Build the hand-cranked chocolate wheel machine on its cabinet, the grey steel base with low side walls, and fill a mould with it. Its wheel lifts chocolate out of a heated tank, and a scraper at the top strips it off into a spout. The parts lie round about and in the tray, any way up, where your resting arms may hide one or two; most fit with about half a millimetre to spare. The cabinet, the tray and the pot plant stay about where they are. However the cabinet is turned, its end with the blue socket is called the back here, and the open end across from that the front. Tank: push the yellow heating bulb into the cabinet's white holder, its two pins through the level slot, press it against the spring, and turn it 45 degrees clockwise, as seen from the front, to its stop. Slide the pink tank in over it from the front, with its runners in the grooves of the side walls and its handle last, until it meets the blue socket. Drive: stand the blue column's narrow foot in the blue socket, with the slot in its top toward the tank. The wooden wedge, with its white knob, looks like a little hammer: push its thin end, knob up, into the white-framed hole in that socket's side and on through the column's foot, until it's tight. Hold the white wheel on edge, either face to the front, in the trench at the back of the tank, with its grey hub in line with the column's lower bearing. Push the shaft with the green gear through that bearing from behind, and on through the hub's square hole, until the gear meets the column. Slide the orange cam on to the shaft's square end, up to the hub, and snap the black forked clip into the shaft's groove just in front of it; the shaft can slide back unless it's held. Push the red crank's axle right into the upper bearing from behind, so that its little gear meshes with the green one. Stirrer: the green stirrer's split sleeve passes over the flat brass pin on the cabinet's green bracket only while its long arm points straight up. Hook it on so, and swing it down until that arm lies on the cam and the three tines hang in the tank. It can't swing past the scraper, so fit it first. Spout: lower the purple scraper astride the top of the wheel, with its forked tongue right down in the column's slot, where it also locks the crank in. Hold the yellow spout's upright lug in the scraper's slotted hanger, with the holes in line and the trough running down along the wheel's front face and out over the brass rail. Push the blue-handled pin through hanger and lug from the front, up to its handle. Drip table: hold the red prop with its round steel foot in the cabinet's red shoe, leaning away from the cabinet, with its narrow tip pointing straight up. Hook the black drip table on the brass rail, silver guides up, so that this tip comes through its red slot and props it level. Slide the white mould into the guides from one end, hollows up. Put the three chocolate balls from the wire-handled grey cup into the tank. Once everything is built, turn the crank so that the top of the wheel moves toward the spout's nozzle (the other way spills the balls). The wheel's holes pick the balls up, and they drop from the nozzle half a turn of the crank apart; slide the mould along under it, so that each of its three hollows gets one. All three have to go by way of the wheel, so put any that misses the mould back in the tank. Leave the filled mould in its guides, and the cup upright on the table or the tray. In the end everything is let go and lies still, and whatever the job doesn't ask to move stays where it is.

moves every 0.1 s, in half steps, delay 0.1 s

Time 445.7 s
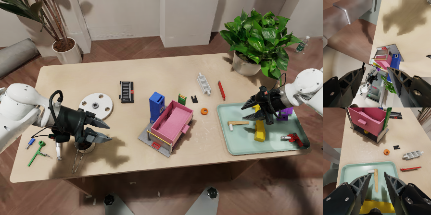C557 R583680358448585511503489599032e610590281 L459656326578563502468537587053e390593252

R534524500500492500500
R534526502
R526522502500496500500
R518514499
R508516500500498498500
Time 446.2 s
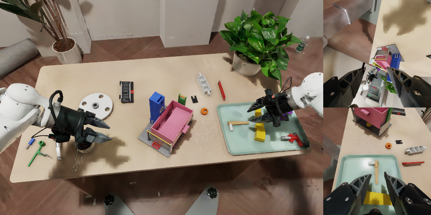C557 R591685359447584509498489599032e608595284 L459656326578563502468537587053e390593252

R498516502
R494516502500496500500
R496514500
R496516502
R496514502500498500500
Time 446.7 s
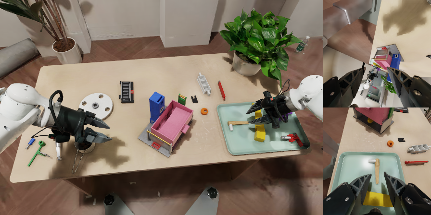C557 R591689359447585507496489599032e606597285 L459656326578563502468537587053e390593252

R498508502
hold
hold
hold
hold
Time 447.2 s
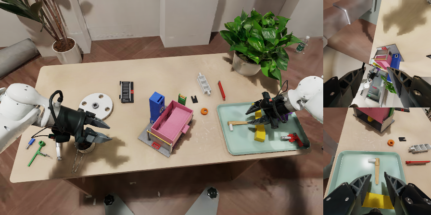C557 R591690359447585507495489599032e604599286 L459656326578563502468537587053e390593252

R486516499
R476530501502502500500
R480526497
R484522495
R486524499
R484524497
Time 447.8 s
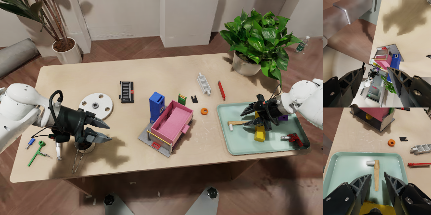C557 R586695360447584509496487599032e604600287 L459656326578563502468537587053e390593252

R490520499
R494514500
R494512502
R494512502
R492512501
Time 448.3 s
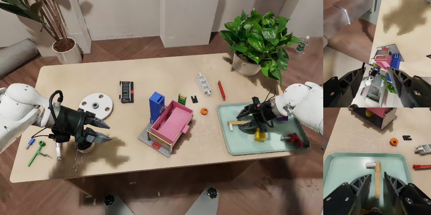C557 R584699359447585508496488599032e602603288 L459656326578563502468537587053e390593252

R492512501
R496508502
R498504502502500500468
R500502502502502500468
R500500498500500500483
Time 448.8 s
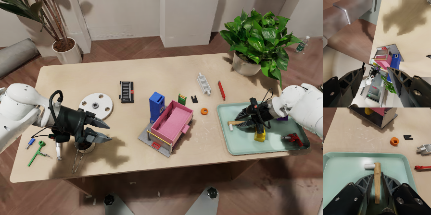C557 R582701360447584509496487599016e601604289 L459656326578563502468537587053e390593252

R502500498500500500487
R502500498500500498487
R502500500500500498487
hold
hold
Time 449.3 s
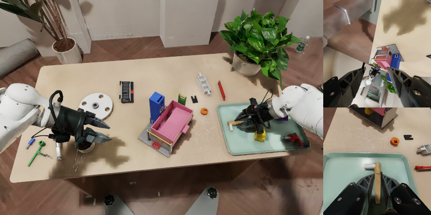C557 R582701360447585509496487599014e601603288 L459656326578563502468537587053e390593252

hold
hold
R498478500498502500490 L516490499494494498500
R498456500496504500490 L532480496488488495500
R492434498494508500490 L549470493486484495500
R485428491492510498490 L553466493484482495500
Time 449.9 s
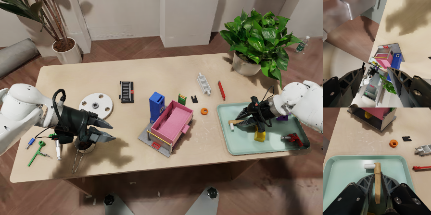C557 R582696359448585508499490600014e604599287 L464654326579562503463543582053e390593252

R484444493494506498490 L541474493488488495500
R479446489494506500490 L534476494488488497469
R471442478492508498490 L540474495486486497469
R465434476492508498490 L547470493486486495483
R477454487e519486477 L528480494492492498500
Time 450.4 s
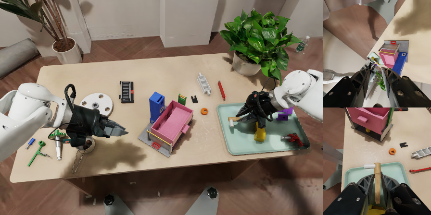C557 R577683354452587504507499600014e610589281 L475647325580560507453555569024e389593251

R477456487496504500490e517492477 L528482494492492498500
R469450476490510499490 L536476496488486495500
R461438476492508500490 L545472493486486495500
R473454488496504500490 L530482494490490497500
R473454486496506500490 L532480494492492498500
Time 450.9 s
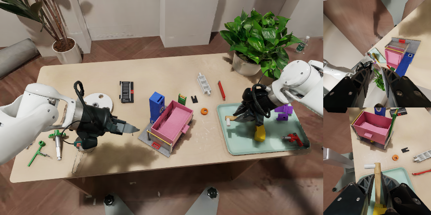C557 R570671349454589501513506599014e614584276 L483642324581558510448564557023e389592251

R467446476492510498490 L538476494488488497500
R462436474492508498490 L547470491486486497500
R473456484496504500490 L532480494492492498500
R473456484496504500490 L532480494492492498500
R469448476490508497490 L538476496486486495500
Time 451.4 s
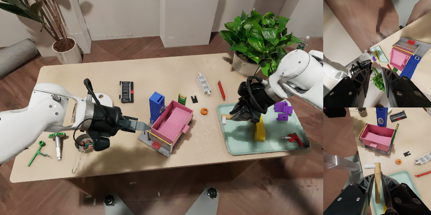C557 R563660343456590498521513597014e615580273 L492636323581557513444570544023e390591252

R459438475492508498490 L547472491488486495500
R473458486496506500490e504500494 L530484494492492498500
R473456484494504500490e502500496 L531484492490492497500
R470452474490508497490 L538478494486486497500
R460442471492508498490 L547474491486486497500
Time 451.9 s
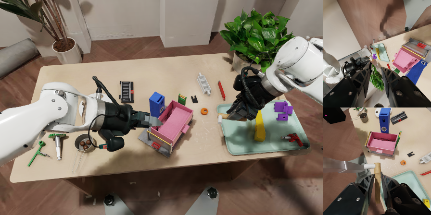C557 R556648337458590493529521594014e616578271 L501631322581556517442576528023e391590255

R471458482496504500490 L530484494492492498500
R473458482496504498490 L531482492492492498500
R467450476490510497490 L540476495486484497500
R459440475492508498490 L547472489486486497500
R477462485 L531482492492494498500
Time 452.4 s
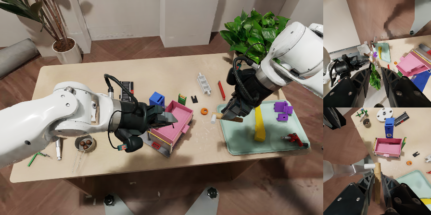C557 R547637330459591489537527589014e615574271 L510625321580556521441580511023e393587260

R479468487498502500490e488464499 L526484496492494498500
R479466483494506500490e480442495 L528482498490488497500
R483464489496504496490 L530480494492490498500
R486470493498502496490 L526484494494494498500
R490482495 L518490497496496500500
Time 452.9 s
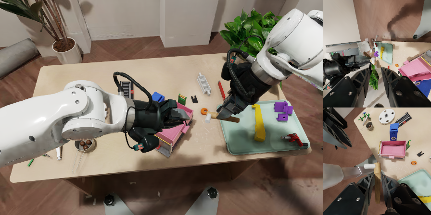C557 R542629326459590486540532586014e611564271 L517621320580556523443582499023e396585265

R494484496500502498490e486466493 L514492497496496500500
R492486494498504498490e484464493 L512490497496496498500
R494484496 L512490497
R494486496500500498490 L512492497498498500500
R492488494498502498490 L512492497496496500500
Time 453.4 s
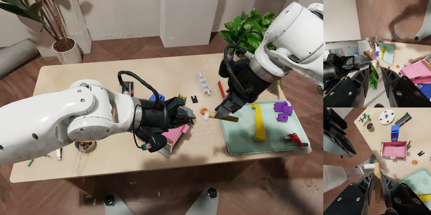C557 R540625325460590486543532584014e608558270 L521619319579556524444583494023e398584267

R490486493e480466493 L512492497496496500500
R496490498e480466493 L510494499
R502494500 L506496498e502508504
Le500510502
hold
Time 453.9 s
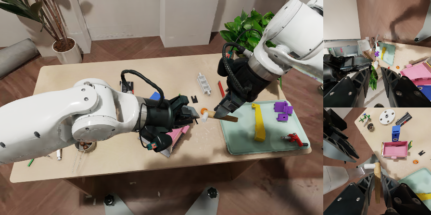C557 R539623324460591485544533584014e606553269 L522618319579556525444582491023e399583269

hold
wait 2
L514508505502502504500
L527516510503504510500
L520512507502504506500
L516510507502502504500
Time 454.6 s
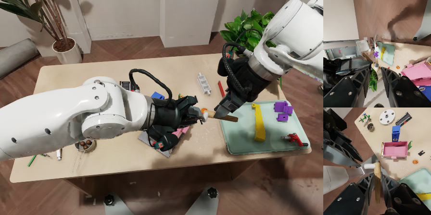C557 R539623324460591485544533584014e606552268 L526619320577559524441580493023e402583273

L516514507502502504500
L516514505
L514512507500502504500
L510508505
L508508504
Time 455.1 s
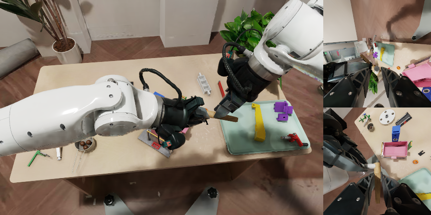C557 R539623324461591485544533584014e606552268 L530622321576561523438579495023e406583278

L508510504
L510510503
L510510503
L506506502500500500477
L502504502500500500477
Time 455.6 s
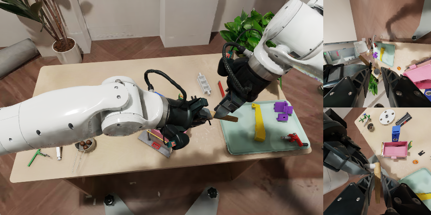C557 R539623324461591485544533584014e606552268 L532624322575561523438578496018e408583280

L500500502500498498488
L500500502500498498488
L500500502500500500488
hold
hold
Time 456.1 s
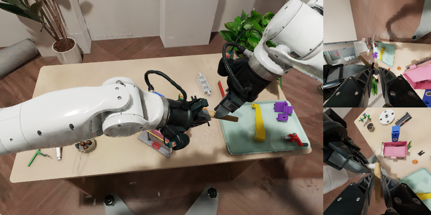C557 R539623324461591485544532584014e606552268 L532624322576561523438578496012e408583280

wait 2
R498500500498500502514
R498500500498500502513
R500500500500500500510
R502502504
hold
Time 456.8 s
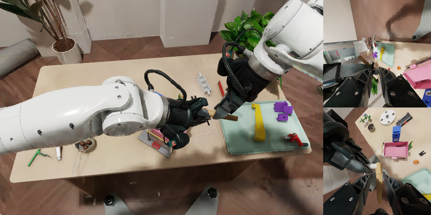C557 R538623324460590485543533584026e605552268 L532624322576561524438578495012e408583280

hold
R510482503
R518462507
R521452513
R521452513e475458480
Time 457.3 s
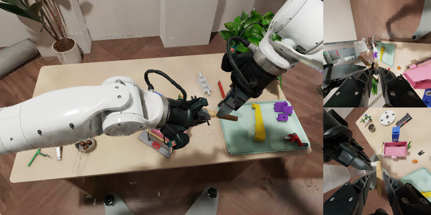C557 R541618324460590484543534584026e605551267 L532624322576561524438578495012e407583279

R513470509e471458484 L478500499494494498490
R508488506 L456500497488490497490
L436500500484486497490
L430498500482484497490
Re472470492 L446498503486488497490
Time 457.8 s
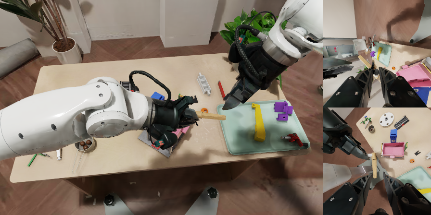C557 R543614325460590485543533584026e601545265 L522625321575562523440578483012e402584273

R491506509502498500500e460464500 L448496505488488497490
R487512517504496494500 L436498506484484495490
R477516517504494498500 L427498507482484495490e467520446
R481512511 L454498505488490497490e482516467
R477516515502496500474e465484516 L453496513490488497490
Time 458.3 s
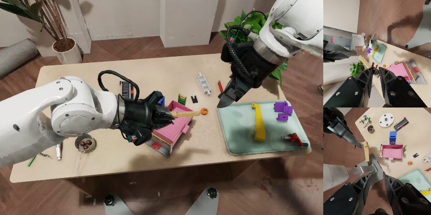C557 R540616328462591486541530586026e594541267 L507625322574564523445576465012e394587261

R466522526504492500474e454484525 L437498514484486497490
R464530528506492496487 L427498519482482495490
R473522518504494498500 L451496515490488497490
R467522520504492500500 L451498517490488497490
R456530533506490500500 L439496518484484497490
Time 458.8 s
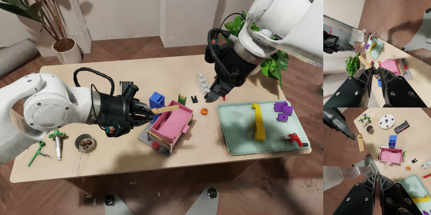C557 R533620334464593488537526590000e587540273 L493625324573565523451572450012e390588253

R448538537506488498500 L426498525482482497490
R464526524504492498500 L451496517490488497490
R465526522504492498500 L451506519488488497490
R454532533508490499500 L441514520482486495490
R446540537508488499500 L430520528482482495490
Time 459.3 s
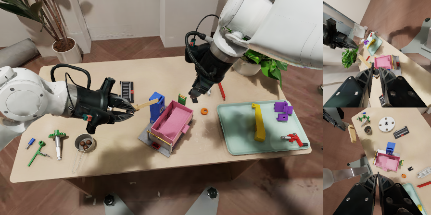C557 R523627342467594491529519594000e579543282 L479625328572566522460565436012e389588248

R462528524504492500500 L453514517488488497490
R464528524504492500500 L467530514488488497490
R456532533506488498500 L467550516484484497490
R446540535506486496500 L461562518480482497490e500522502
R463528522504492498500 L473540512486488497490e500518502
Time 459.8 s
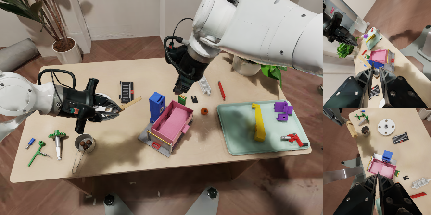C557 R512635350470595494521513597000e569548290 L468634332571567522470556423012e388590246

R465530522506492500500 L489542511488488497490
R456534533508488500500 L497560510484484497490
R448540533506486498500 L498576508478484497490
R465528518504492498500 L498548506486490497490
R471528512504494498500e479526515 L504548504488488497490
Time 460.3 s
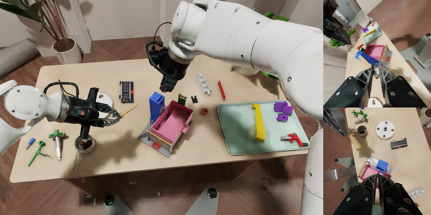C557 R502642358472596497512506599000e559555296 L466648335570568520481545413012e389594249

R469530520506492500500e477532517 L510562507484484497490
R463538518504490500500 L512576503478484497490
R475526510502494500500 L508548502486490497490
R484524503502494500500 L508548502488490499490
R488526503504494500500 L512560507484484497490
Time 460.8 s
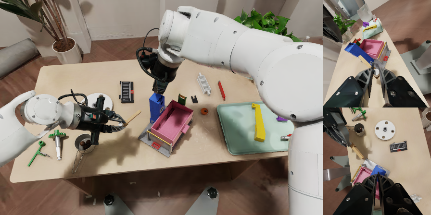C557 R497648362474597500507502600000e554561299 L469661336570569519492534406012e391597253

R488532499502494500500 L514574503480484497490e513536521
R492522498 L508550502486490499490e509530513
R496514500 L512544507488490497490
R496508502 L513558509484484497490
R496510500 L516572503480482497490
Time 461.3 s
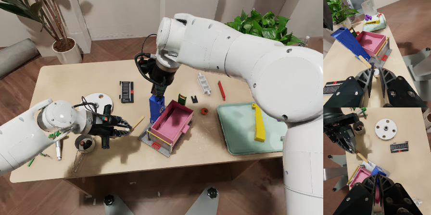C557 R495653362474597500504501600000e553563300 L473676337569570518505521402012e393603258

R496508500 L508546500488490497490
R496508498 L510538503490492499490
R494508500 L515542509488488497490
R494510498 L518544503488490497490
R496508498 L508532502492494500490
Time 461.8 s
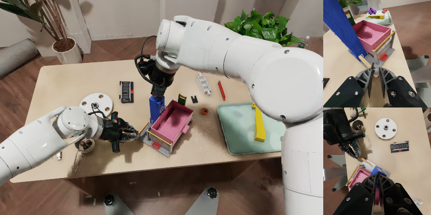C557 R495655362474597500504501600000e552564301 L477688338570570517515509401012e397609263

R496504498 L510522505492494500490
R496504498 L512520505492492500490
R496504498 L512518503494494500490
R496506498 L508516502
R496504498 L506514504496496500490
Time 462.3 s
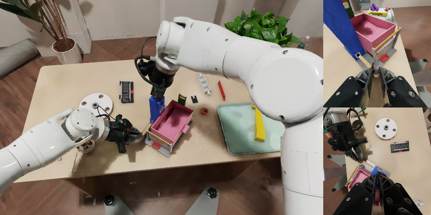C557 R495655362474597500504501600000e552564301 L481693339569570516519503402012e400612266

L502510502
R498506498 L498506502
R500508496 L496504502
R500510496
R502510496
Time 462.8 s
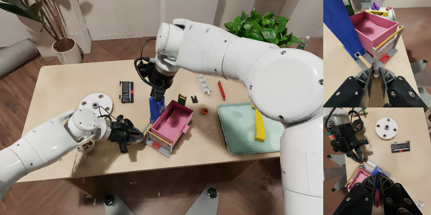C557 R495656362474597500504501600000e552565301 L481694339569570515521501402012e401612267

R502506498
R502504498
R502504498
R502504498
R500504498
R500504498
R502504498
R502504498
R500504498 L504500504
R500504498 L507500510502500502490
R502504498 L507500510
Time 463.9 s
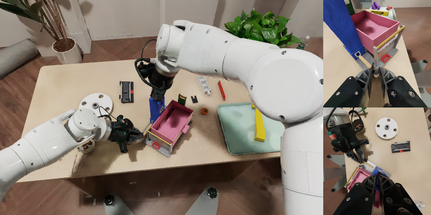C557 R495657362474596500504501600000e552565301 L482694339569571516521501402012e401613267

R502504498 L505498510
R502504498 L503498510
R500504498 L503498508
R500504498 L503498508
R502504498 L505496508
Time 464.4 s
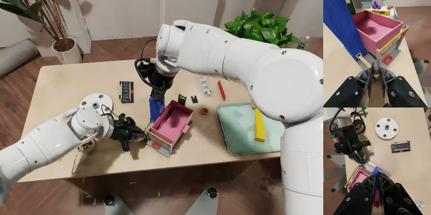C557 R495657362474596500504501600000e552565301 L483695341569571516521502402012e403613269

R502504498 L505492510
R500504498 L505492510
R500504498 L505494510
R502504498 L505496510
R502504498 L505496510
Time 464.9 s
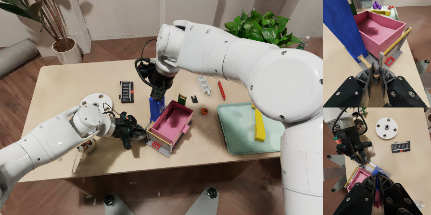C557 R495657362474596500504501600000e552565301 L484695343568571516521502402012e404613271

R500504498 L507494512
R500504498 L509494513
R502504498 L507496512
R502504498 L507496512
R502504498 L509496515
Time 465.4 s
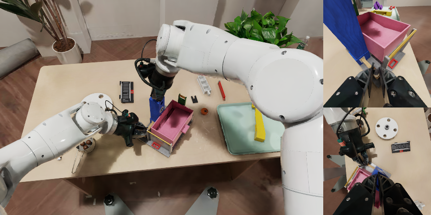C557 R495657362474596500504501600000e552565301 L486694346568571516521502402012e406614273

R502504498 L507496512
R500504498 L507496510
R500504498 L507498512
R502504498 L507498512
R502504498 L507498512
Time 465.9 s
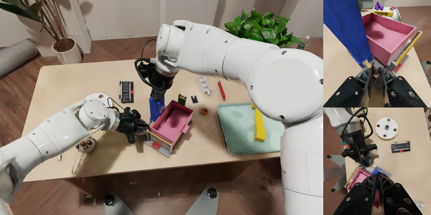C557 R495657362473596500504501600000e552565301 L487694349569571516521502402012e408614275

R502504498 L507498512
R502504498 L507498510
R500504498 L507498510
R500504498 L500500500
R502504498 L500500500
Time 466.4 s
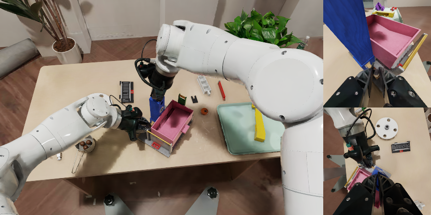C557 R495657362473596500504501600000e552565301 L489694351569571516521502402012e409615276

R502504498
R500504498
R500504498
R502504498 L504500504
R502504498 L507500508
R500504498 L507502508500498500490
R500504498 L506500506
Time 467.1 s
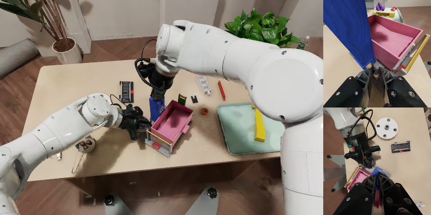C557 R495657362473596500504501600000e552565301 L489694352569571516521502402012e410615277

R502504498 L506500506
R502504498 L500500500
R502504498 L500500500
R500504498
R500504498
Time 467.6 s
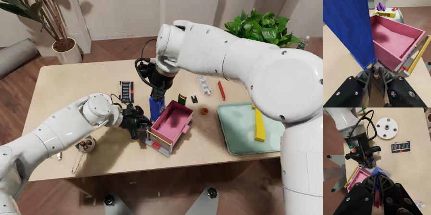C557 R495657362473596500504501600000e552565301 L490694352569571517522502402012e411615277

R502504498
R502494498
R504484498
R504482498
R504482502
R502484500 L502500502
R502482502
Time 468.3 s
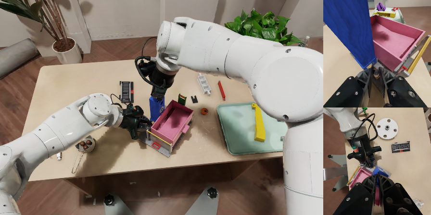C557 R495654361474597500504501600000e553563300 L490694352569571517522502402012e411615277

R502482502 L502500504
R502488502 L502500504
R502492502 L504498506
R500496502 L506498506
L506498506
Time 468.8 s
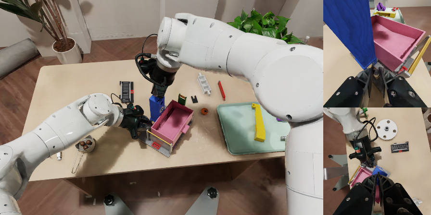C557 R496652361474597500504501600000e553562300 L490694353569571516522501402012e411615278

L504500504
L504500504
L504498504
L502498504
L502500504
L502500504
L502500504
L502498504
L502496504
L504496504
L504496504
L502498502
L502498502
L502496504
L502496504
L502498504
L502498502
L502498502
L502498502
R504480500 L502498502500500500514
R506458500 L502498502500500500513
R526456502 L488482499500500500509
R546464501 L470468494
